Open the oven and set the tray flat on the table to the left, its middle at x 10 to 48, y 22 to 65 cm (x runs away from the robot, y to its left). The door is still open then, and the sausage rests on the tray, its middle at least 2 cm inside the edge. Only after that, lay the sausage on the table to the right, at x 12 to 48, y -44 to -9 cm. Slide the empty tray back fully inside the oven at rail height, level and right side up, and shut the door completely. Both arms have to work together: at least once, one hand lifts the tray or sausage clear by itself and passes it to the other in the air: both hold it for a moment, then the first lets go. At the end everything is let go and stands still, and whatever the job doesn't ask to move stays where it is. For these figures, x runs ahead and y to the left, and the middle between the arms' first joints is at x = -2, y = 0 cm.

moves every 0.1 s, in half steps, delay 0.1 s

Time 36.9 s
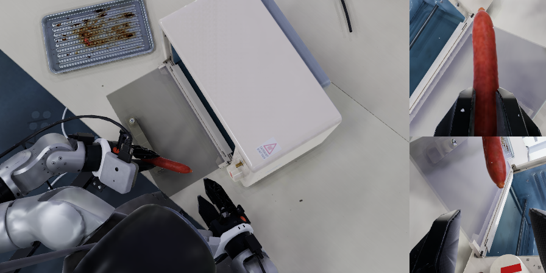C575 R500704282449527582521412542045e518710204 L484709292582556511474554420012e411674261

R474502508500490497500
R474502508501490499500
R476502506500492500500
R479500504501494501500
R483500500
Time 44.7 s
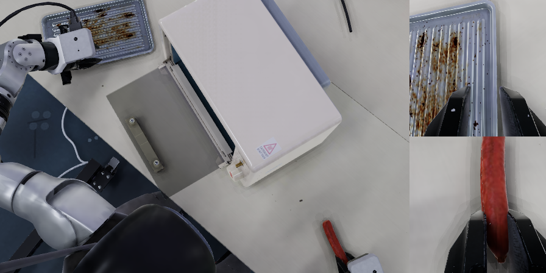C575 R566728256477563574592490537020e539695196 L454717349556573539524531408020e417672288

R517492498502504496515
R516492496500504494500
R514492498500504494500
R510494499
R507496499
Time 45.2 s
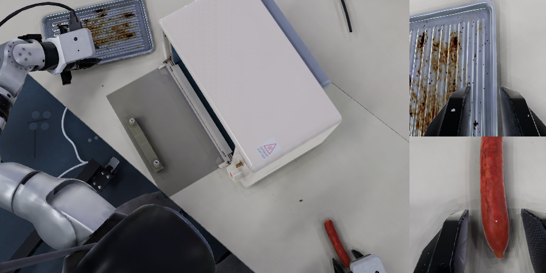C575 R567727256479563574593489536035e539695196 L454717349556573539524531408020e417672288

R506482494500500500505
R504468493500500500505
R502456490
R499456493
R499460493
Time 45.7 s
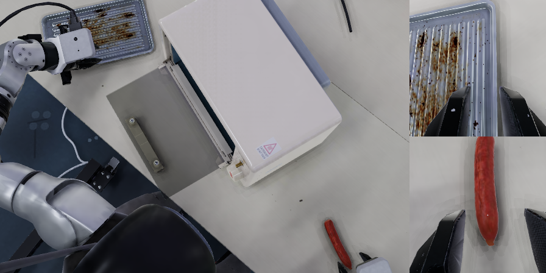C575 R569722254480564574593488536039e540692195 L454717349556573539524531408020e417672288

R500466494e507472485
R500472494e507472485
R497478497
R494484500
R499484499
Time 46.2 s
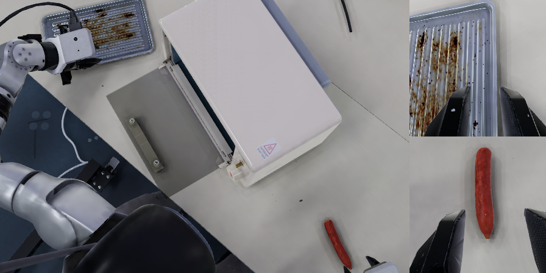C575 R569716253480564574593488536039e542687192 L454717349556573539524531408020e417672288

R500480497
R500482497
R500488497
R499494499e500488494
Re500490494
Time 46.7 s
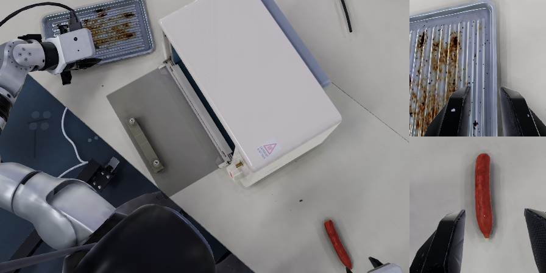C575 R570713252480564574593488536039e542686191 L454717349556573539524531408020e417672288

hold
hold
hold
hold
hold
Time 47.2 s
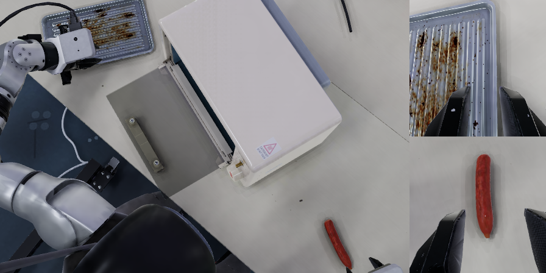C575 R569712252480563575593488536039e542685191 L454717349556573539524531408020e417673288

hold
hold
Le503530494
Le503544492
hold
hold
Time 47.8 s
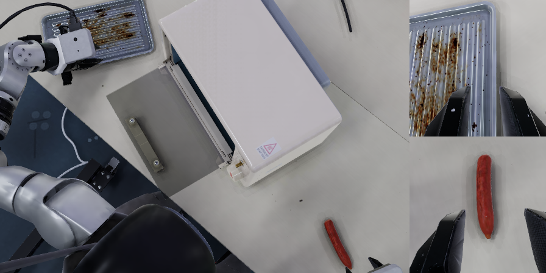C575 R569713252479563575593488536039e542685191 L454717349557573539525531408020e417677287

hold
L504498502
hold
hold
hold
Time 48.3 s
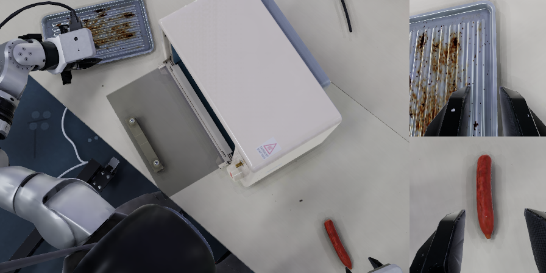C575 R569713252479563575593488536039e542685191 L454717349556573539524531408020e417678287

hold
hold
hold
L506530503
L511558509496500498500
L508564506
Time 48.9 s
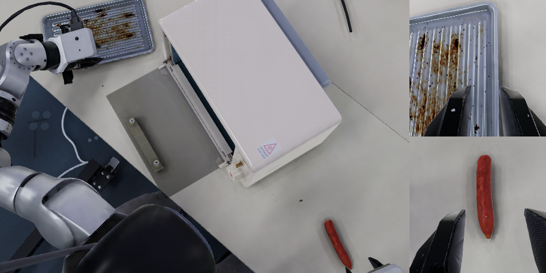C575 R569713252479563575593488536039e542685191 L455719350557572539524531408020e418679287

L499556499494500503494
L496546493497500503494
L499532496
L499520496
L499510496500502503494
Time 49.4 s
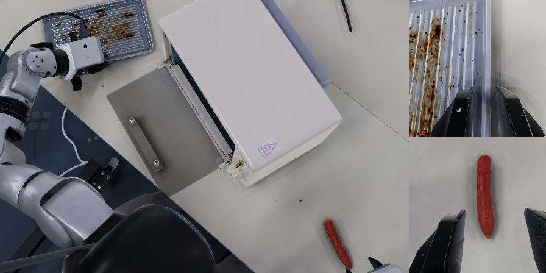C575 R569713252479563575593488536039e542685191 L455729351557573538525529408015e421684289

L500508497499502501494
L500506497
L500506497
L500506497
L500504497
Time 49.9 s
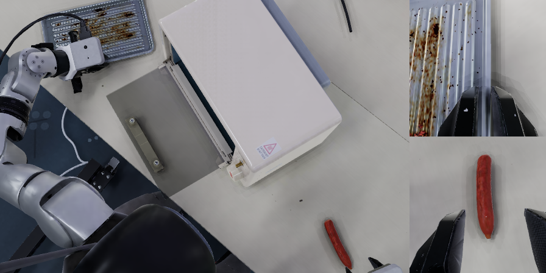C575 R569713252479563575593488536039e542685191 L455729351557573538524530408009e421685289

L500504497499500501491
L499504496499500501491
L497506497499500501495
L497504497499500501495
L497504497499500501495
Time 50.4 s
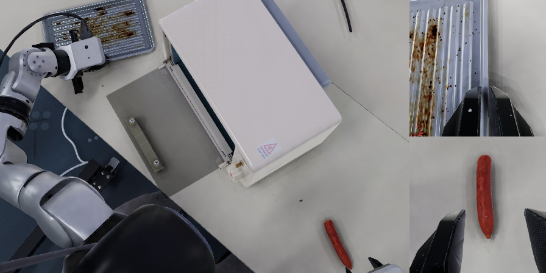C575 R569713252479563575593488536039e542685191 L456729351557572538524530408005e421684289

L496472496
L497438494501500501495
L489410471504510499495
L493392457510520493495
L499408446513526490495
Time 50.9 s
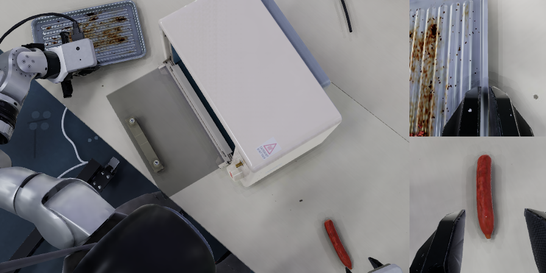C575 R569713252479563575593488536039e542685191 L450721343555577532519525405005e416679284

L504430441513530490495
L506450436513530490495
L507462432512530492495
L513470430510532493495
L519476430511532495495
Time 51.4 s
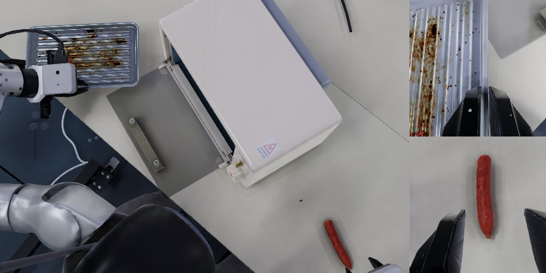C575 R569713252479563575593488536039e542685191 L450714326563574521501527404005e412674273

L526480429510534496495
L530482427510536496495
L530484436509532497495
L536486439507532496495
L543486437507536496495
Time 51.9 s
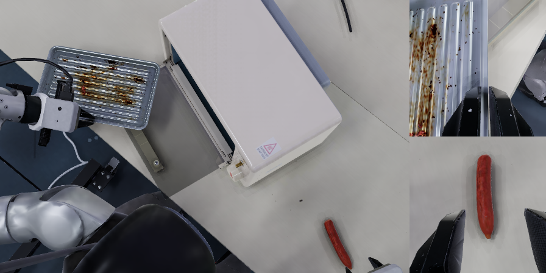C575 R569713252479563575593488536039e542685191 L455712311568573508480528406005e410673266

L540488449506530497495
L541492456504528499495
L538492464504526499495
L538492470503524497495
L530492477503520497495
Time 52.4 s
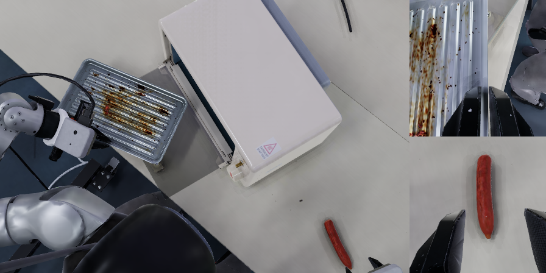C575 R569713252479563575593488536039e542685191 L462711300568573493460530413005e410672265

L529494484504518496495
L526492489504516496495
L524492494503514497495
L520494495502512496495
L520494495502512496495
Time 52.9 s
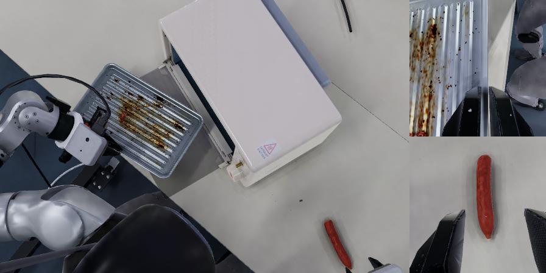C575 R569713252479563575593488536039e542685191 L467711296566573485449530419005e410672268

L520492495503512494495
L518492496502512496495
L514492498502506496495
L507492499
L506492500
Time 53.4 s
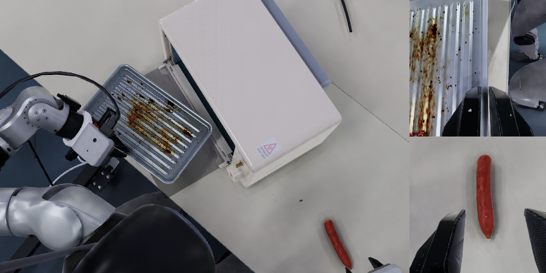C575 R569713252479563575593488536039e542685191 L470711295565573480443530423005e411672272

L504492502
L504494502
L504492502
L504494502
L504496502
hold
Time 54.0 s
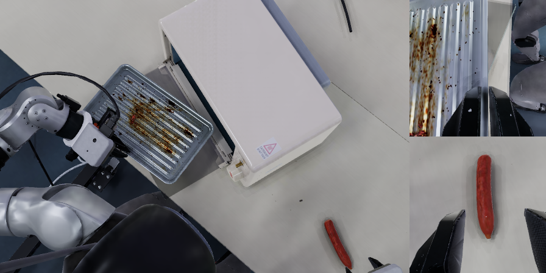C575 R569713252479563575593488536039e542685191 L470710295566572480444530423005e411672272

hold
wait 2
L511498497503508500495
L521498493504514502495
L534498507503528503495
L541500519500536503495
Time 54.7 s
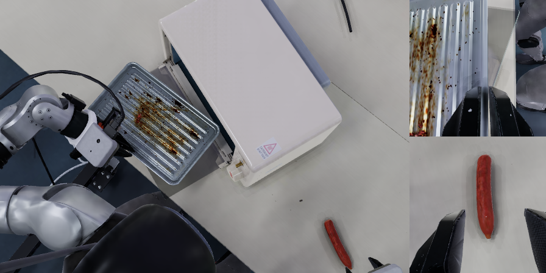C575 R569713252479563575593488536039e542685191 L473709295565572478439533428005e412672275

L547502538497536503495
L548506545494530503495
L529508533493518504495
L525510529493508504495
L530510529493506504495
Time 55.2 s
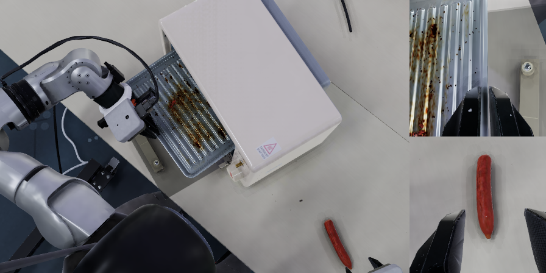C575 R569713252479563575593488536039e542685191 L483709303558572463424533445005e422671296

L541504538498508504495
L537510536496506507495
L529518530494504508495
L525520529497504508495
L515520524500502508495e531508521
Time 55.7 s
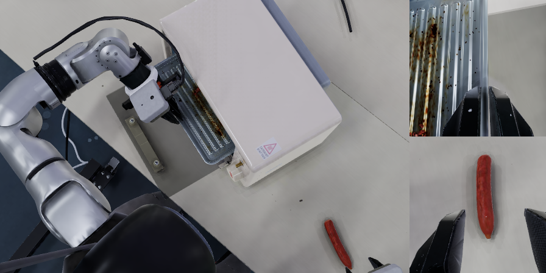C575 R569713252479563575593488536039e542685191 L494708309556571458420534450005e431674304

L509516521501500507495e524498516
L501512513501500507495
L503502509
L500500506
L500500506
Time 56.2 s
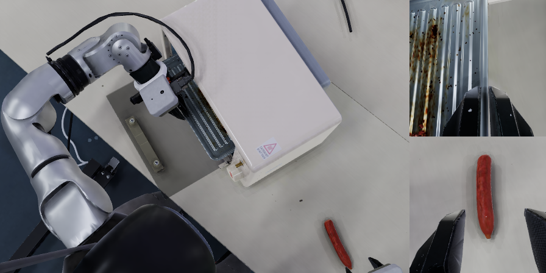C575 R569713252479563575593488536039e542685191 L495711311554572457419532451005e435676306

L500500506501498501514
L500500506501498501510
L498500504501500501506
L498498504
hold
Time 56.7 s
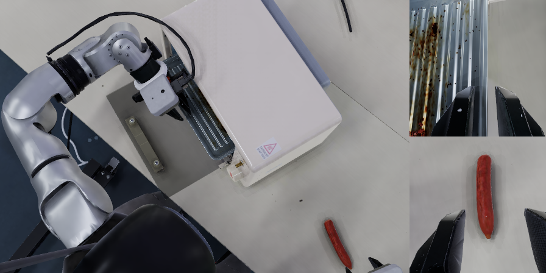C575 R569713252479563575593488536039e542685191 L495711312554573457419531450014e435676306

hold
L500500503509500486500
L498500507516502471500
L500500508524502461500
L505494509525502457500
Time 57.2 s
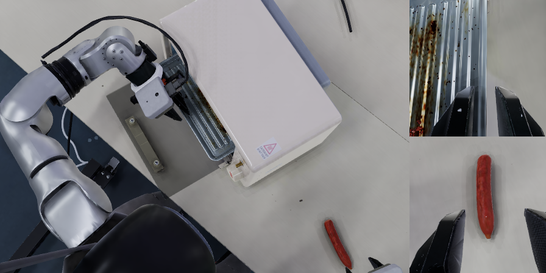C575 R569713252479563575593488536039e542685191 L494712312560569461422541452014e433677305

L507494504525502457500
L506494503525502457500
L504496504525502457500
L504496504524504458500
L501498504525502460500
